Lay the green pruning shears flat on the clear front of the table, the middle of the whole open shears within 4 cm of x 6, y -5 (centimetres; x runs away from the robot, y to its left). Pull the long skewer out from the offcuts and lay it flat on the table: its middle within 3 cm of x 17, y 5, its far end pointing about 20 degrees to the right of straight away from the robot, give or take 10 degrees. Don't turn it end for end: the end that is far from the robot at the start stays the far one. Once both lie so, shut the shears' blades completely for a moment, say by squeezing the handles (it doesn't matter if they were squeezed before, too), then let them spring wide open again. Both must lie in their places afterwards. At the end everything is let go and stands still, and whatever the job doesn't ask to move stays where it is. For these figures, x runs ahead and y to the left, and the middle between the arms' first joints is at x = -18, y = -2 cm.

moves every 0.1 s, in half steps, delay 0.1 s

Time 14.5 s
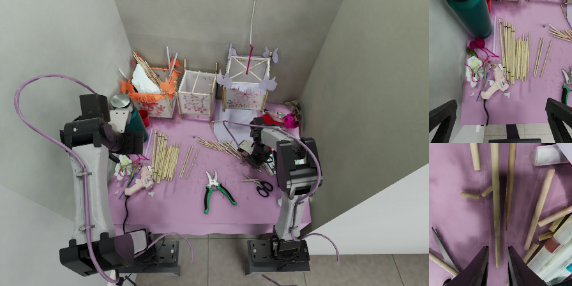C558 R548731364501600500569499573018 L433659348500590544600501498090

R502514493
R502512493
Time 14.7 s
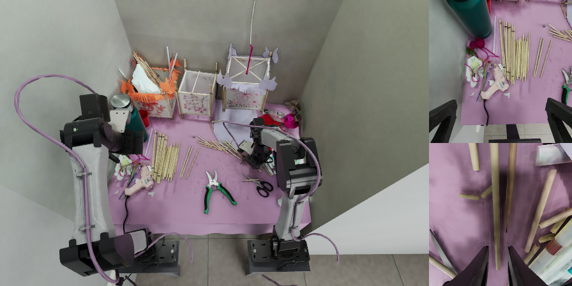C558 R548731364501600501569499572018 L433659348500590544600501498090

R502512490
R502512490
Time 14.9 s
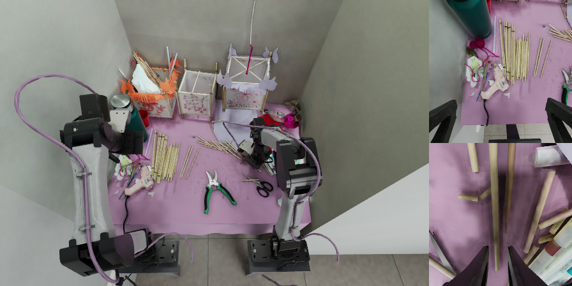C558 R548731364500600501569499572018 L433659348500590544600501498090

R500510492
R500504497
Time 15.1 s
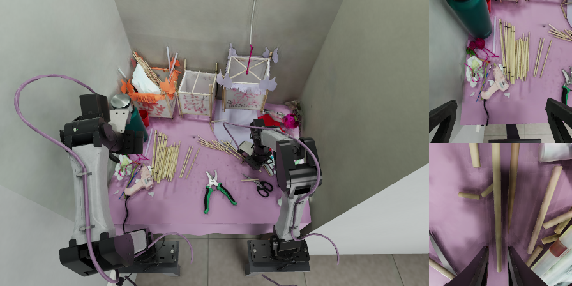C558 R548732363501600500569499572018 L433659348500590544600501498090

hold
hold
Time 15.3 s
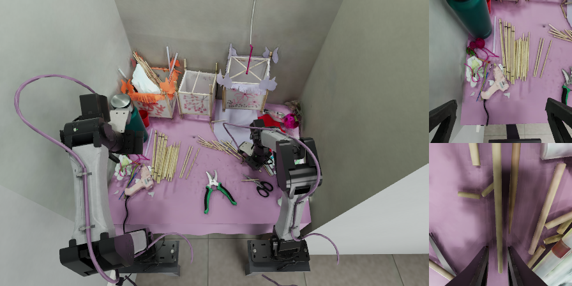C558 R548733363501600500570499572018 L433659348500590544600501498090

hold
hold
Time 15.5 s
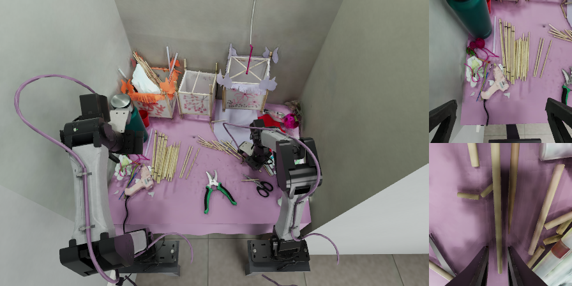C558 R548733363501600501570499572018 L433659348500590544600501498090

R501500499499500499488
R501500499500500500488
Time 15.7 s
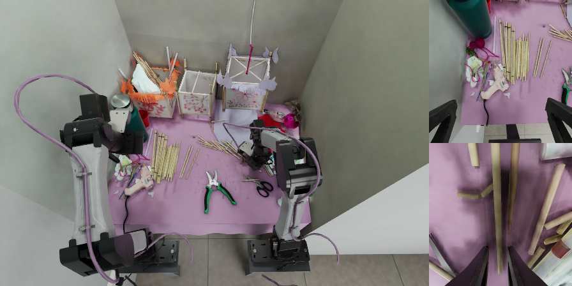C558 R548733363501600501570499572015 L433659348500590544600501498090

R501500499500500500495
hold
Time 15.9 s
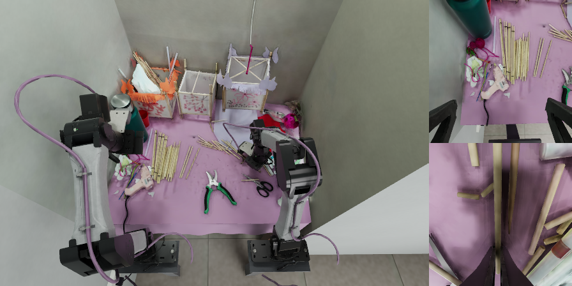C558 R548733363501600501570499572005 L433659348500590544600501498090

hold
hold
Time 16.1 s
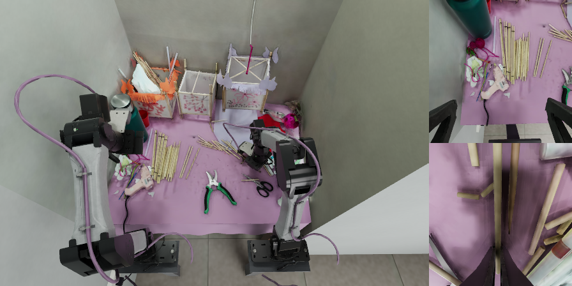C558 R548733363501600501570499572005 L433659348500590544600501498090

hold
hold
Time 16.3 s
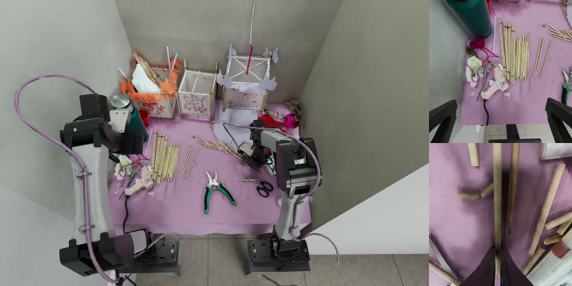C558 R548733363501600501570499572005 L433659348500590544600501498090

hold
hold
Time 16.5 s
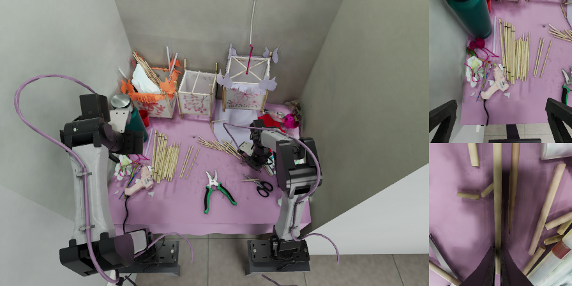C558 R548733363501600501570499572005 L433659348500590544600501498090

hold
hold
R499498499499500499495
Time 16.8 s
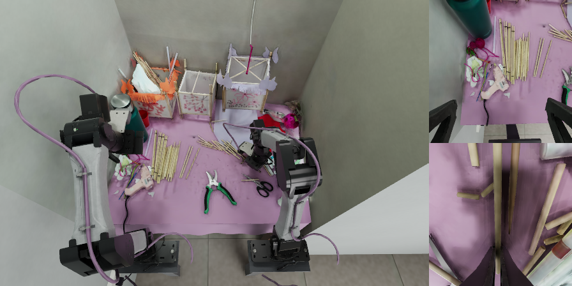C558 R548733363501600501570499572005 L433659348500590544600501498090

R500498500500500500495
hold
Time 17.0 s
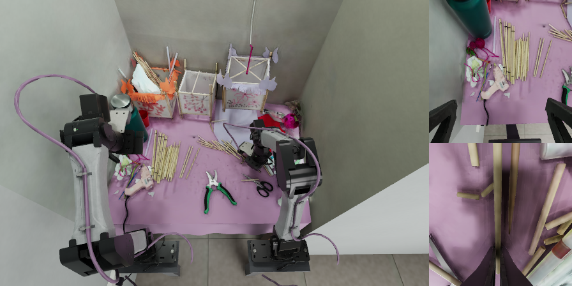C558 R548733363501600501570499572004 L433659348500590544600501498090

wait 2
R499490499
R500482500
R500468500
R500454500
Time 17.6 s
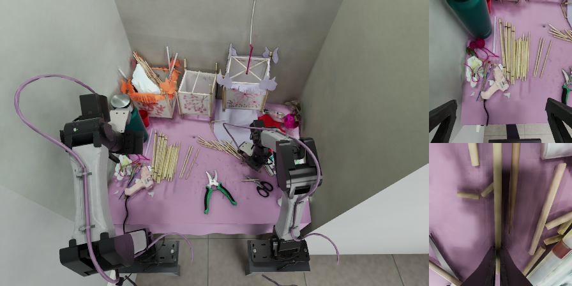C558 R548733363501600500570499572004 L433659348500590544600501498090

R489426499503504500496
R480402505506508500496
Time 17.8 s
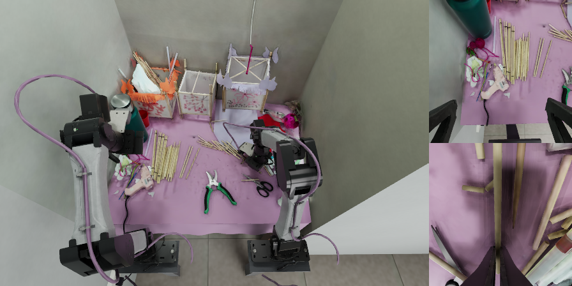C558 R548731361501600498570501571004 L433659348500590544600501498090

R430414493508530500496
R387440478506550500496
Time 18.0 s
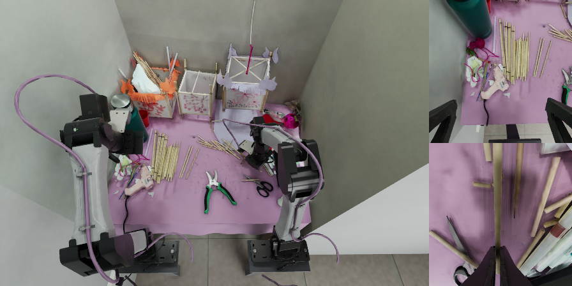C558 R546725361501600499572500570004 L433659348500590544600501498090

R354470456503568500496
R347482454501582499496
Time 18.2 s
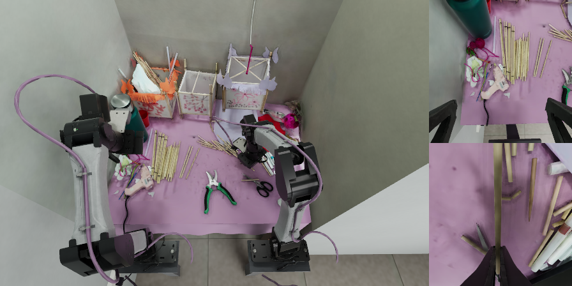C558 R536722359501600499577500564004 L433659348500590544600501498090

R349484463503592500496
R349486469504596502496
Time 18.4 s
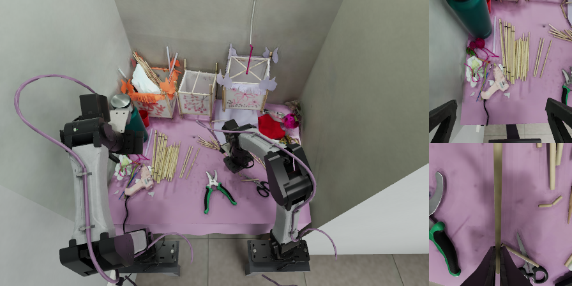C558 R523721353502600498586499551004 L433659348500590544600501498090

R347494470501598501496
R346500463497598500496
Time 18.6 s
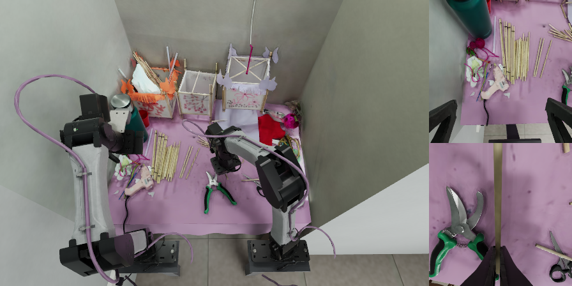C558 R510720350501600499594499534004 L433659348500590544600501498090

R345500461496598498496
R346498460494598500496
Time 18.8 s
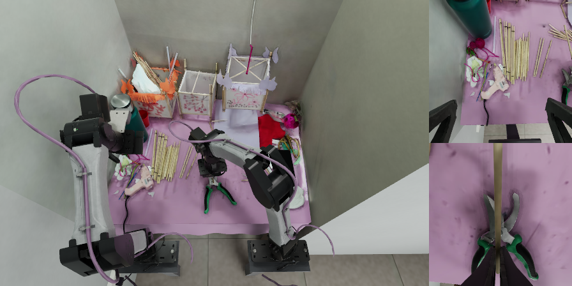C558 R497721347501600498599499514004 L433659348500590544600501498090

R372510464494588500496
R398526470496576498496
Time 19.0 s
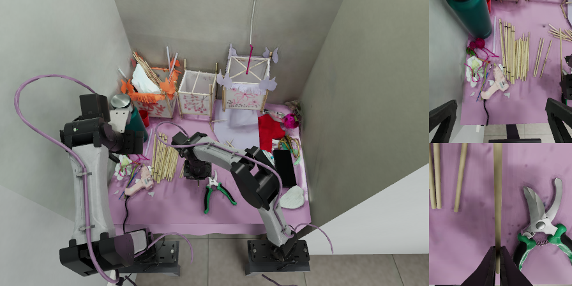C558 R484721343500600496600500494004 L433659348500590544600501498090

R446540484497554497496
R473548497499536499496
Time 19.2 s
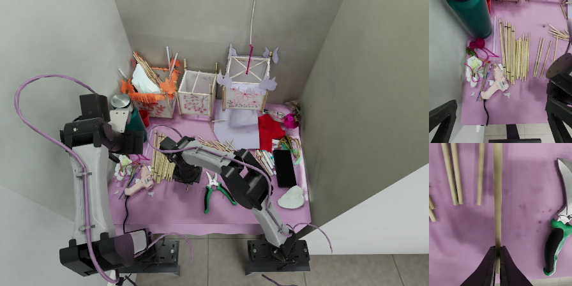C558 R476724340499600494598499478004 L433659348500590544600501498090

R488538508503522500496
R491532511504512502496
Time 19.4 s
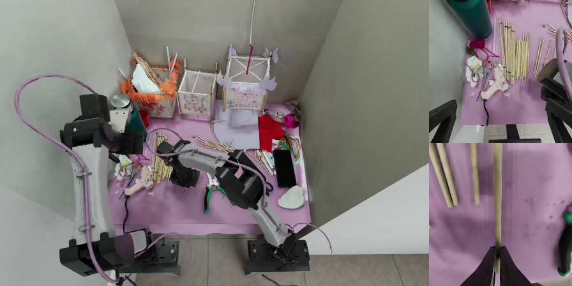C558 R475727339500600493596498470004 L433659348500590544600501498090

R492530509504506502496
R494530511
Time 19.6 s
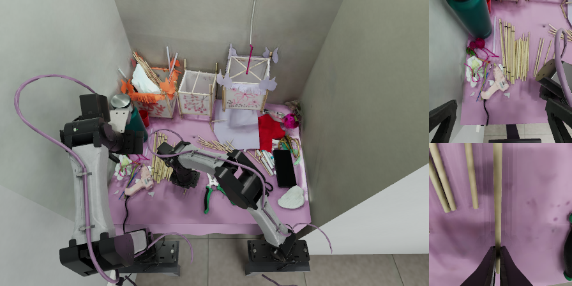C558 R475729339500600493595498468004 L433659348500590544600501498090

R495524510
R495518510
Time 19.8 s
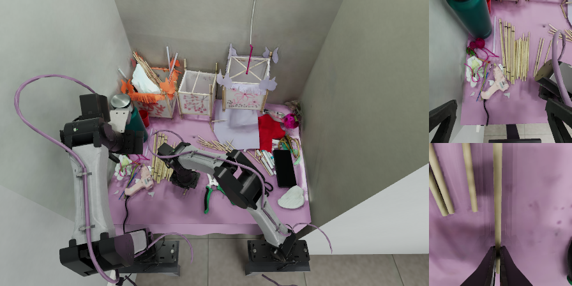C558 R475730339499600494595499468004 L433659348500590544600501498090

R494512508
R495512507
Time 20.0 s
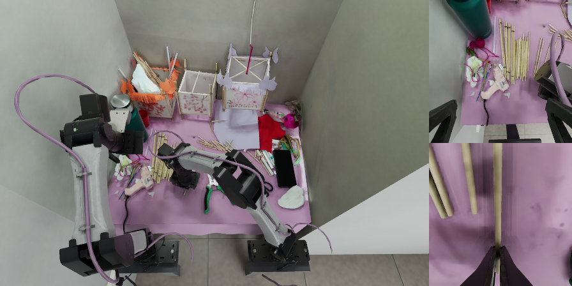C558 R474731339499600494595499468004 L433659348500590544600501498090

R497512508
R498510507
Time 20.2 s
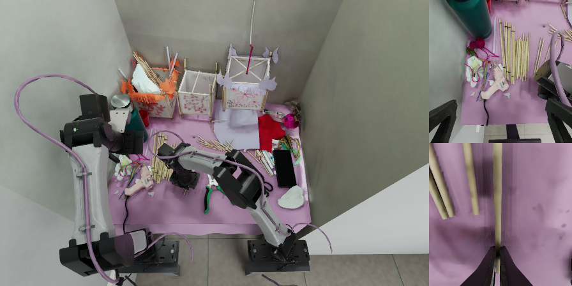C558 R474731339499600494595499467004 L433659348500590544600501498090

R500506506
hold
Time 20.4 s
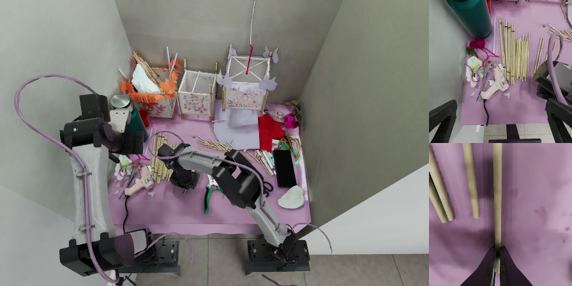C558 R474732340499600494594499467004 L433659348500590544600501498090

hold
hold
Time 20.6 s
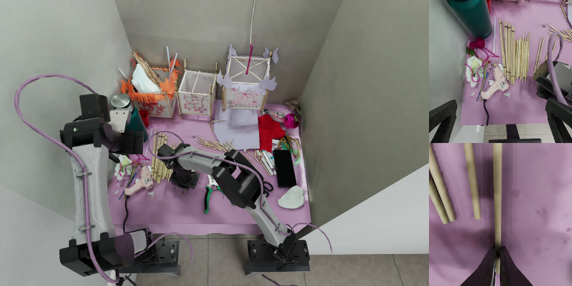C558 R474732340499600495594500467004 L433659348500590544600501498090

hold
R501496501500500500520
R501494501500500500520
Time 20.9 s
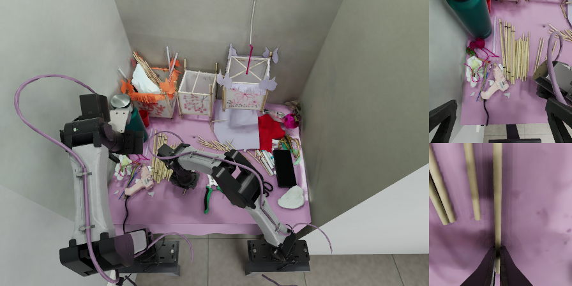C558 R474732340499600495594499467006 L433659348500590544600501498090

R501480501500500500516
R501466501
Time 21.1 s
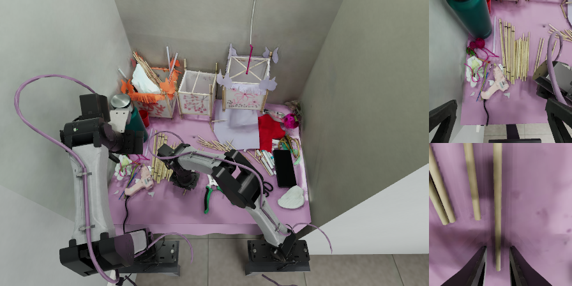C558 R474732340499600495594499467023 L433659348500590544600501498090

R510436499500494500500
R515408502501490501500
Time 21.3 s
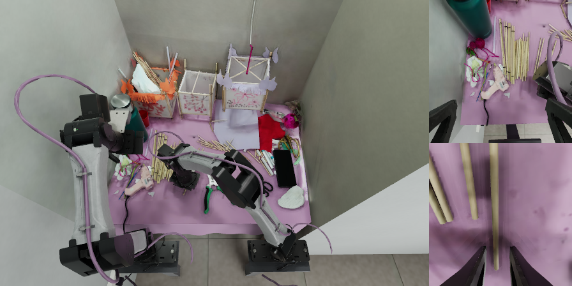C558 R474732340500600494594498467023 L433659348500590544600501498090

R559412501505462503500
R598420501508436506500
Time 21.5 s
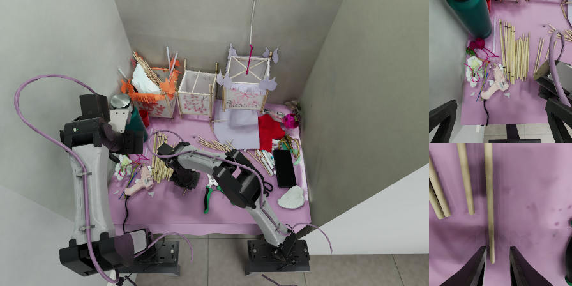C558 R476729339501600493595497469023 L433659348500590544600501498090

R628440499510420505500
R626460503512410505500
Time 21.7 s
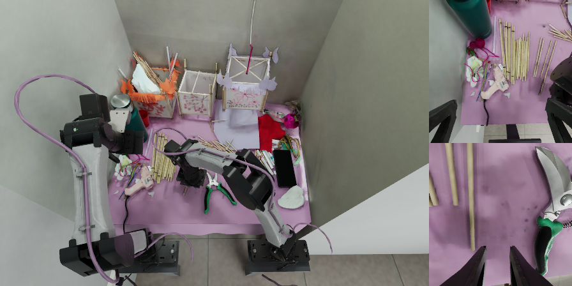C558 R485724338502600493598497482023 L433659348500590544600501498090

R593474508512418508500
R565478509512428508500
